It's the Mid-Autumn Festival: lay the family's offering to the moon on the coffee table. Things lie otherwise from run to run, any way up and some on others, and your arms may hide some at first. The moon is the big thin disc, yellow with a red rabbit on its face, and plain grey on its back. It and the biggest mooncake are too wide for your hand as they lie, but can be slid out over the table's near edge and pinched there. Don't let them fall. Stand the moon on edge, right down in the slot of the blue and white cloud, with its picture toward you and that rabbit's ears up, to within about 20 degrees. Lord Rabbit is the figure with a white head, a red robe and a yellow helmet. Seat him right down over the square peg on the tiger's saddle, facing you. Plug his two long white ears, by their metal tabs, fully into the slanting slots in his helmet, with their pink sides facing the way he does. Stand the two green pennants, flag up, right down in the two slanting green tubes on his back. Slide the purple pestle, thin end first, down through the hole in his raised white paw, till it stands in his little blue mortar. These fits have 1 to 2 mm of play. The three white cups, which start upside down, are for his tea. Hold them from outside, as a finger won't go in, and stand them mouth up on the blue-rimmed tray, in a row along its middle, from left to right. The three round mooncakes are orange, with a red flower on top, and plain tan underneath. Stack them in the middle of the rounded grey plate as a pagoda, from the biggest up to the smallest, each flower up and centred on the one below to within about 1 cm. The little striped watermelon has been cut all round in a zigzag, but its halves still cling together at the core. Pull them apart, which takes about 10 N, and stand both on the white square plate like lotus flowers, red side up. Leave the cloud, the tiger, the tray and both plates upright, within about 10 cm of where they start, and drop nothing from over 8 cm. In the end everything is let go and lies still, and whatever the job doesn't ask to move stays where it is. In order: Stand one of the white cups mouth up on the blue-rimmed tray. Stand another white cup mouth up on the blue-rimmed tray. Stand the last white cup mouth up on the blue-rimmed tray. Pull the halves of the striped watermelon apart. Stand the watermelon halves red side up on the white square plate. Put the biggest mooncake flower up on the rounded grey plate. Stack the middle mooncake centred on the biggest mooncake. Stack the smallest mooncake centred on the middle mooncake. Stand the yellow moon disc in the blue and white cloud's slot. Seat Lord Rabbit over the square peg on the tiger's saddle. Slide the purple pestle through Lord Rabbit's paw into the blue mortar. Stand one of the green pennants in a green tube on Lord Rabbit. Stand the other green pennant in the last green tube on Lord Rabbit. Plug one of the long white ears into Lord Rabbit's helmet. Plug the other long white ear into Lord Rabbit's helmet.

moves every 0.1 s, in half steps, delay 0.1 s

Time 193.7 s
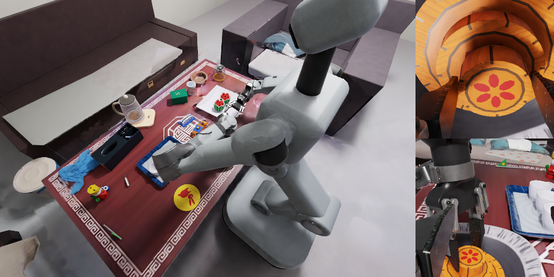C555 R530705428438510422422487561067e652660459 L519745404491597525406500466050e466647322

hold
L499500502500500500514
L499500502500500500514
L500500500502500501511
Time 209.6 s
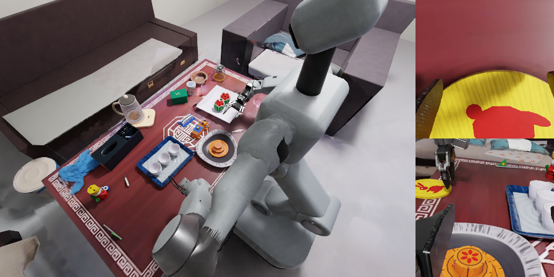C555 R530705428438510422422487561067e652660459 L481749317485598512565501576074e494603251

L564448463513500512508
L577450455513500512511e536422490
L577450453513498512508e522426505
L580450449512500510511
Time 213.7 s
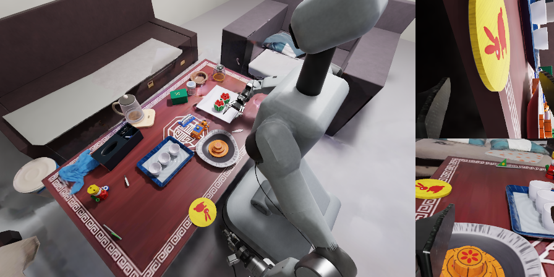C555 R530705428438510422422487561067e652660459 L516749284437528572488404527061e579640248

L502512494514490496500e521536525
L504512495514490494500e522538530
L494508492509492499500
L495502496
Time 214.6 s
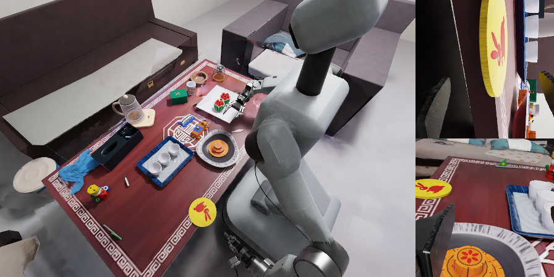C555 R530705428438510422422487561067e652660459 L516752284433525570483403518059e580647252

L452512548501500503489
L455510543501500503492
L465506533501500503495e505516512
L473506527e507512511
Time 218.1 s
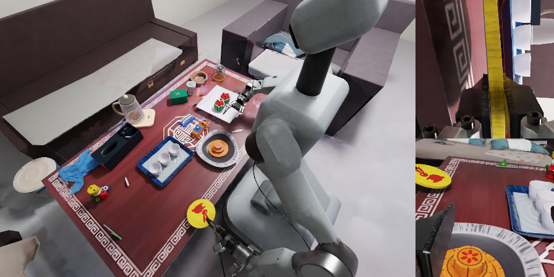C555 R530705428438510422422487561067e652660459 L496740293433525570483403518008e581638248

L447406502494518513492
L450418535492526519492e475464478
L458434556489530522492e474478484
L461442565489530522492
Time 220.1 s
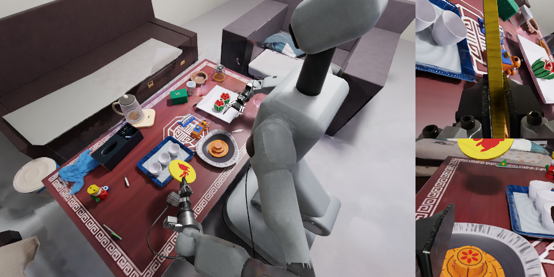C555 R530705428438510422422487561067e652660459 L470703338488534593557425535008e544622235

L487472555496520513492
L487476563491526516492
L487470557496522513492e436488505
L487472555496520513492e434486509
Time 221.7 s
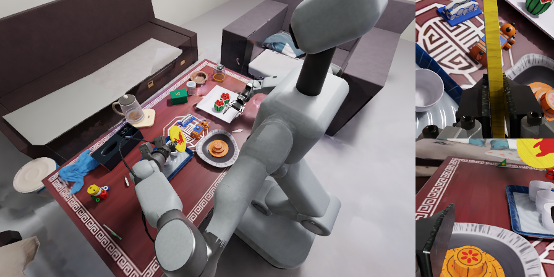C555 R530705428438510422422487561067e652660459 L459692382522558578592460504008e489608255

L491490562491524516492
L492486558494520513492
L493488556492520512492
L491494562490524514492
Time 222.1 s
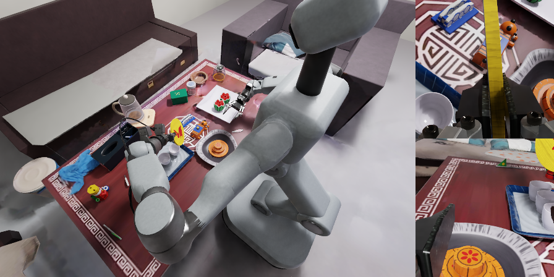C555 R530705428438510422422487561067e652660459 L457692392527566571595469493008e477603267

L494488559494520513492e455486564
L493492556494520513492e462492562
L497498564490522514492
L498492562492520512492
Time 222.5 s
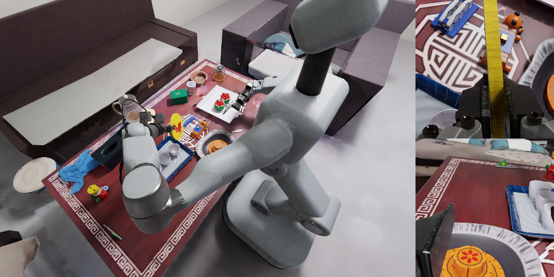C555 R530705428438510422422487561067e652660459 L455691405529573561596478480008e468599281

L497492558492520512492
L493496563491522514492
L498492562495520511492
L496496560492520512492
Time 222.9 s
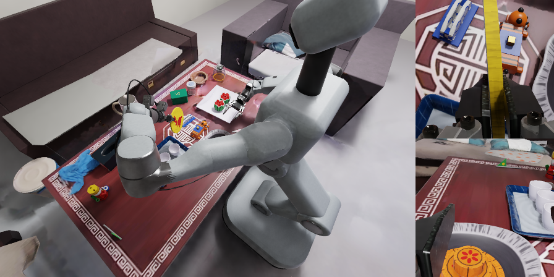C555 R530705428438510422422487561067e652660459 L454690417531579553594486468008e462594299

L495502565490522514492
L500498563492520512492
L496500560492520512492e491498583
L497504564490522512492e496502595
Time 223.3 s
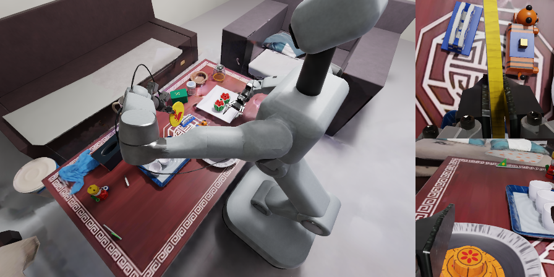C555 R530705428438510422422487561067e652660459 L452691428529586543589492455008e459591317

L501500565493520510492
L499502565494518513492
L496506568491520514492
L503506564490520512492
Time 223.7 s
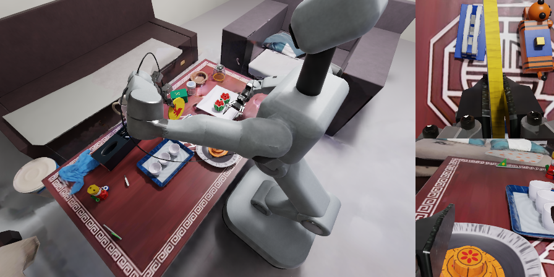C555 R530705428438510422422487561067e652660459 L452692442526591533582497443008e460592335

L506518561493516508492
L510532557493512508492
L516540557493512508492
L525546548497508503492e516546557
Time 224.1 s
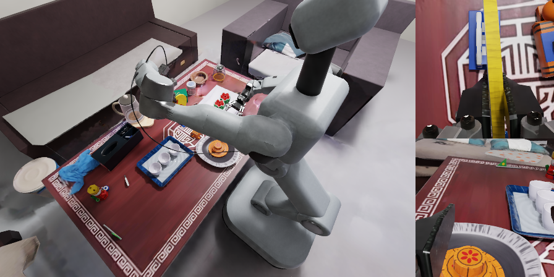C555 R530705428438510422422487561067e652660459 L454697455523594527576500435008e464595352

L527552535e508552536
L529550528499500497492
L526534525
L516528515
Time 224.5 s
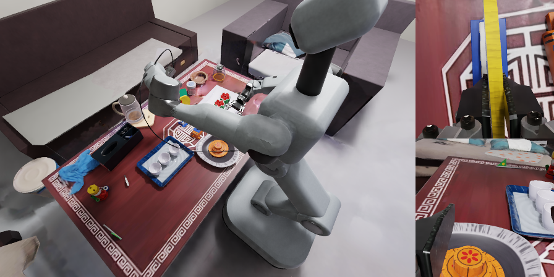C555 R530705428438510422422487561067e652660459 L458706461522594526575500434008e466602359

L510526507
L511526505
L511520505e501528504
L509516505e499526502
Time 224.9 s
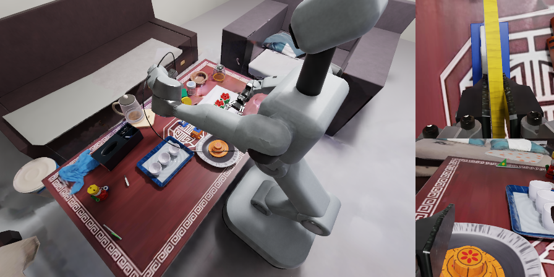C555 R530705428438510422422487561067e652660459 L458711462521594525575501434008e467605362

L513512504
L510512503
L511512504
L511510505
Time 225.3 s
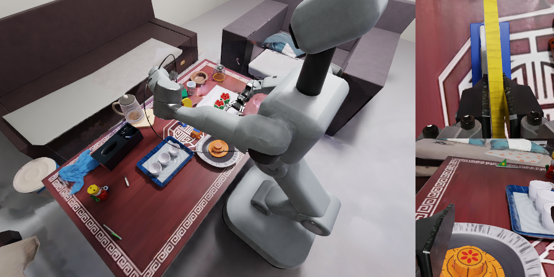C555 R530705428438510422422487561067e652660459 L459713463522594526575500434008e467608362

L510508503
L508504502
L506500502e500512500
L506498502
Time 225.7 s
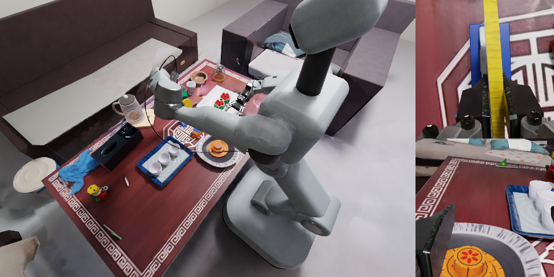C555 R530705428438510422422487561067e652660459 L459715463522594525575501434008e467610362

L508498500
L505500497
L503500497
hold
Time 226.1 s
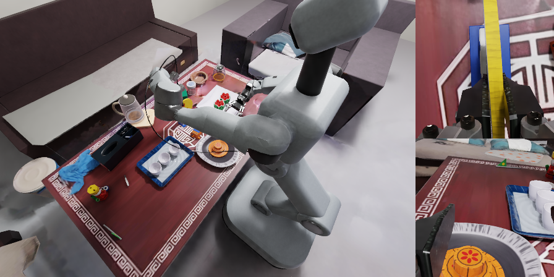C555 R530705428438510422422487561067e652660459 L460714463523594526575500434008e467610362

hold
hold
hold
hold
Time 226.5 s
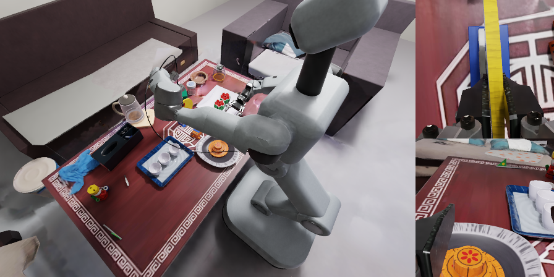C555 R530705428438510422422487561067e652660459 L460714463523594526575500434008e467611362

hold
L502506501
L501512503498502499492
L501510503
L499508504
L497510501
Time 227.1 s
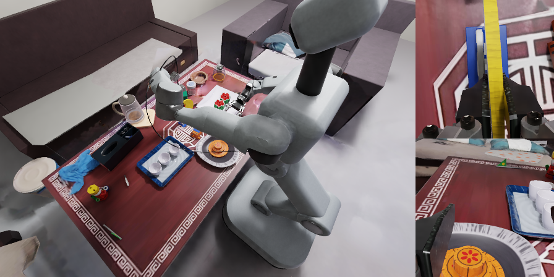C555 R530705428438510422422487561067e652660459 L461716464523594525574499433008e468612364

L499510502
L501510503499504502492
L499512504
L499508502e502518501
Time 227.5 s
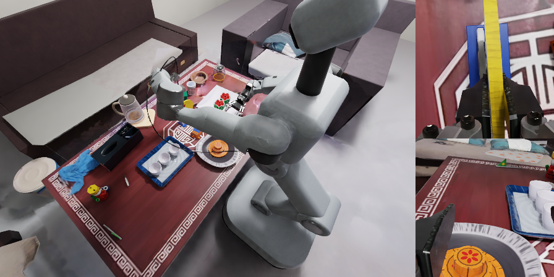C555 R530705428438510422422487561067e652660459 L461718464523594524573499432008e468613364

L500508500e499518496
L503502503
L499504502
L497506501
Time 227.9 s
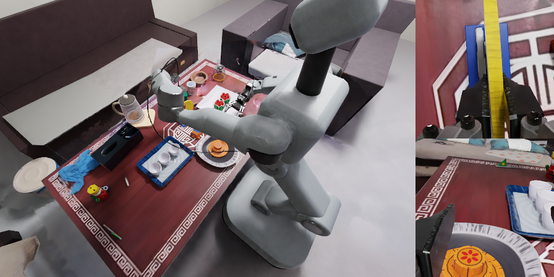C555 R530705428438510422422487561067e652660459 L461719464523594524573499432008e468615364

L499506502
L501506503
L501506503
L499506502
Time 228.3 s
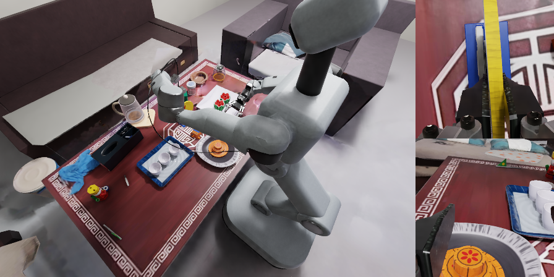C555 R530705428438510422422487561067e652660459 L461720464523594524573499432008e468616364

L500500500
hold
hold
hold
hold
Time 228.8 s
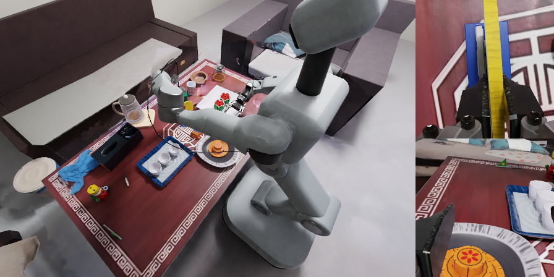C555 R530705428438510422422487561067e652660459 L461720464523594524573499432008e468616364

L500490500
L500482500
L497484501
L497492501
L499496502
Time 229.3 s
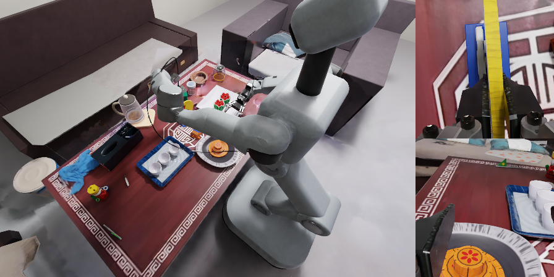C555 R530705428438510422422487561067e652660459 L461718464523594524573499432008e468614364

L499496502
L499496502
L499496502
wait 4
L497504503
L496508505
L501510504
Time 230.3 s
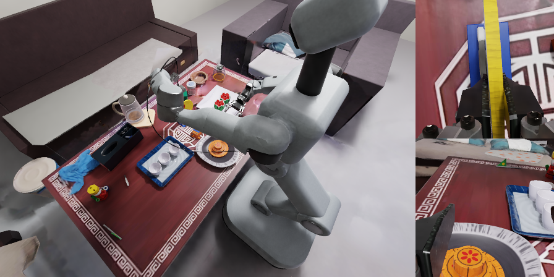C555 R530705428438510422422487561067e652660459 L460718464523594524574500432008e468615364

L504512501
L502510501
L503510499
L503510499
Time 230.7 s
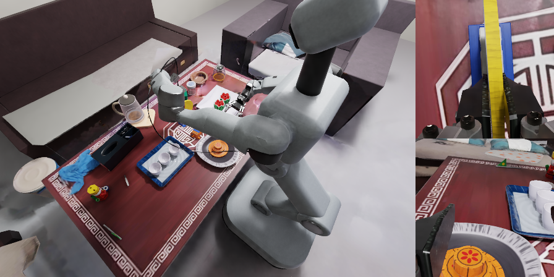C555 R530705428438510422422487561067e652660459 L460719465523594524574499432008e469616365

L503510499
L502510501e502518501
L500510500e502520501
L504508499
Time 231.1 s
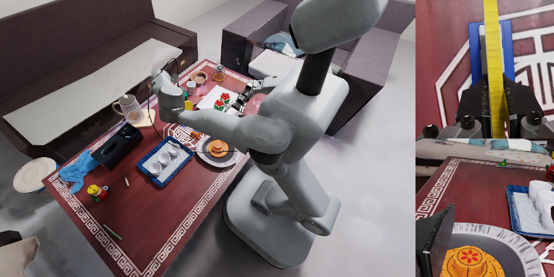C555 R530705428438510422422487561067e652660459 L460720465523594524573500432008e469617365

L503514497
L503518497
L500500500
hold
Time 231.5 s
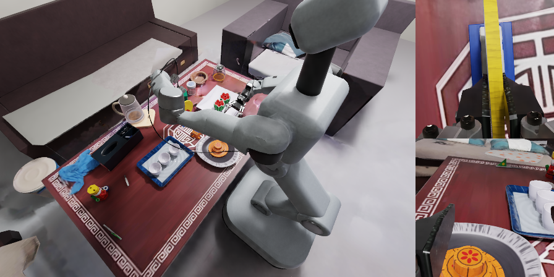C555 R530705428438510422422487561067e652660459 L460720465523594525574500432008e469618365

hold
hold
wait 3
L500492500
L500482500
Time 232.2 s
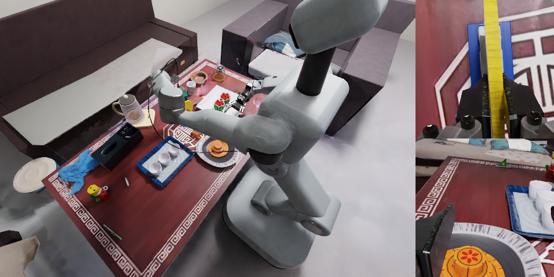C555 R530705428438510422422487561067e652660459 L460720465523594524573499432008e469618365

L499484502
L499494502
hold
hold
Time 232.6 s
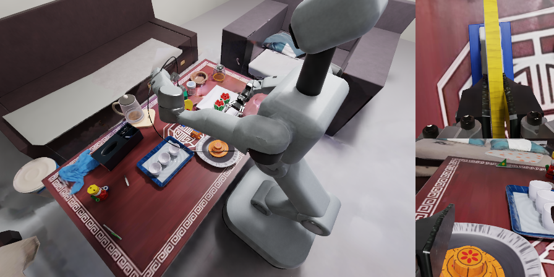C555 R530705428438510422422487561067e652660459 L460718465523594524573500432008e469617364

L505504497
L506508495
L503508497
L503508499
L502508501
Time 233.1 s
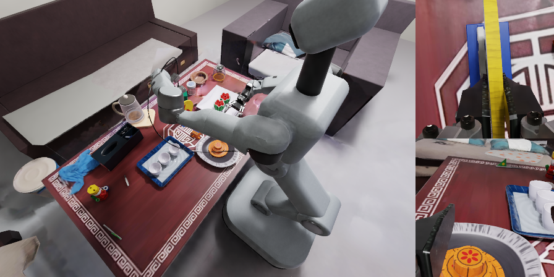C555 R530705428438510422422487561067e652660459 L460719464523594524573499432008e468617364

L502508501
L500506500
L500506500
L499508502
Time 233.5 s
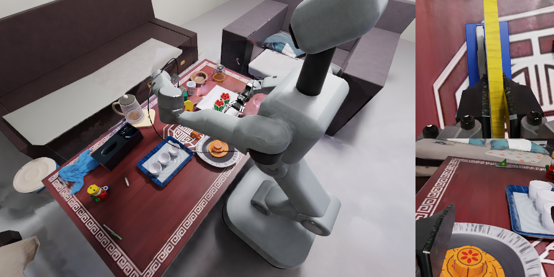C555 R530705428438510422422487561067e652660459 L461720464523594524573499432008e469618364

L502508501e499516496
L502512501e500518494
L504512501
L500512500
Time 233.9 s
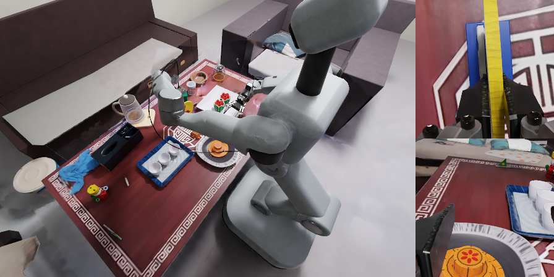C555 R530705428438510422422487561067e652660459 L460722464523594524573499432008e469620364

L502512501
L502514501
L502514501
L502512501
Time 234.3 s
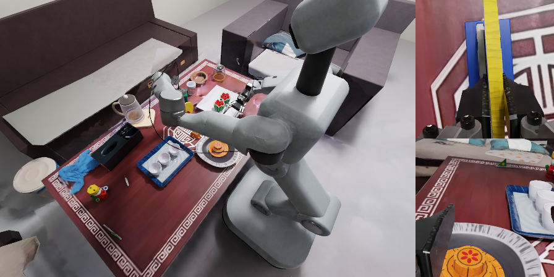C555 R530705428438510422422487561067e652660459 L461723464523594524573499432008e469621364

L500510500
L500508500
L500508500
L500508500
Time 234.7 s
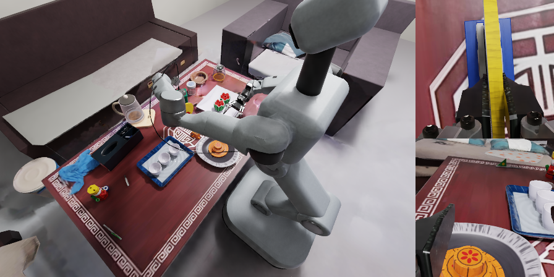C555 R530705428438510422422487561067e652660459 L461725464523594524573499432008e470623365

L500508500e500514494
L500508500e500516494
L504508501
L501508498
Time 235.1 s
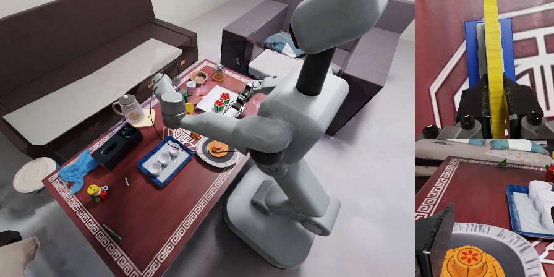C555 R530705428438510422422487561067e652660459 L461726465523594524573500432008e470624365

L499508497
L500500500
hold
hold
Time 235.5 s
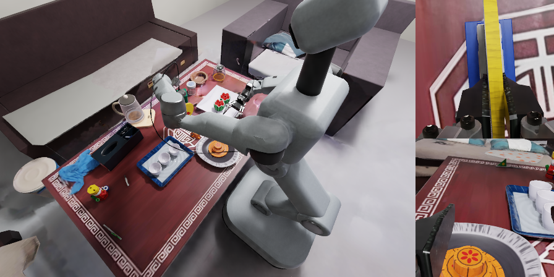C555 R530705428438510422422487561067e652660459 L461726465523594524573499432008e470624365

hold
L500502500500500500520
L500502500500500500520
L500500500500500500516
L500500500500500500505
hold
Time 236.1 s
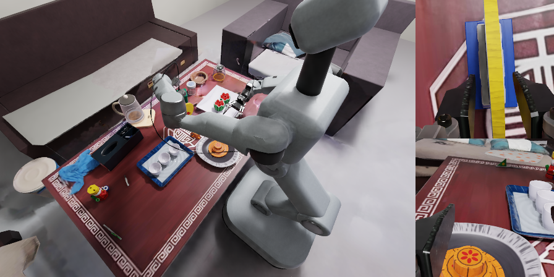C555 R530705428438510422422487561067e652660459 L461726465523594524573499432027e470624364

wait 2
L497486495
L494472492
L486452490
L486440490
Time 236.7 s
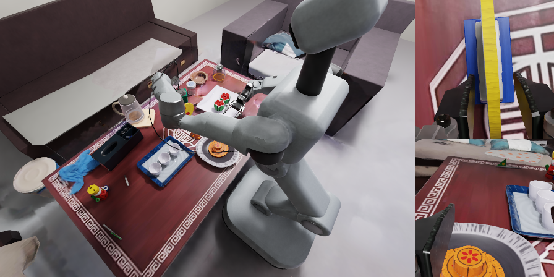C555 R530705428438510422422487561067e652660459 L460721463523594524573499432027e468621362

L486428490
L486420490
L491448495
L497480501e497502491
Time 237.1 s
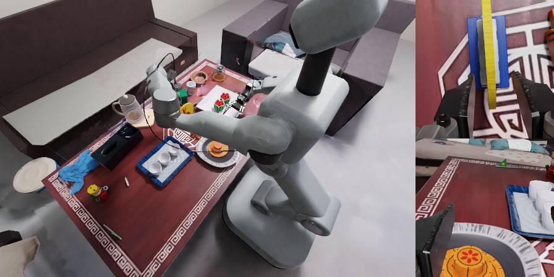C555 R530705428438510422422487561067e652660459 L457708461523594524573500432027e466616359

L504500499e499512496
L504500501
hold
hold
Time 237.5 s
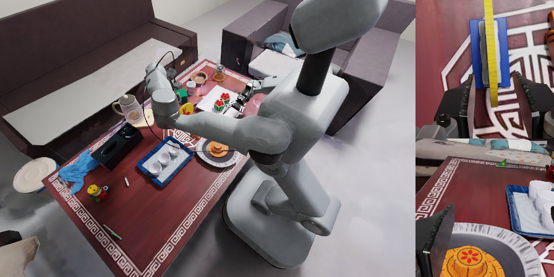C555 R530705428438510422422487561067e652660459 L457708461523594524573500432027e465616357

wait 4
L485502474504490501506
L470504449506480502506
L478504457504486499500
L490502465504488499509
L482500457508482500508
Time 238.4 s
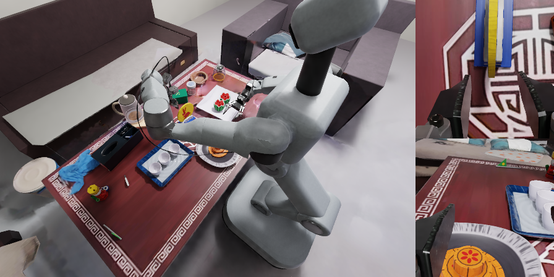C555 R530705428438510422422487561067e652660459 L452709453519593530581503441035e460616343

L470502447506480502505
L475504446506480502509
L480500450508480500509
L472504441506478500506
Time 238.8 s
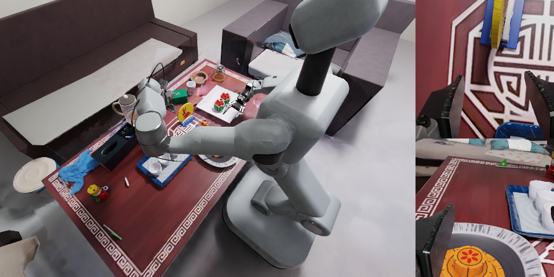C555 R530705428438510422422487561067e652660459 L444709442512592537589507456046e458618327

L472504443508478500510
L472502443508478500509
L471504439506476502506e507496425
L472502443508478502510e509494430
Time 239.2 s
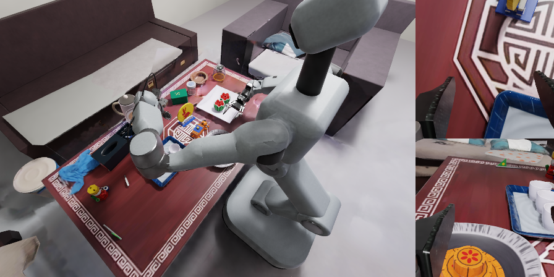C555 R530705428438510422422487561067e652660459 L437710431505590543595509470055e458620312

L471504439508478502509
L467506437508476500506
L469506438506478500510
L468504440506478502508
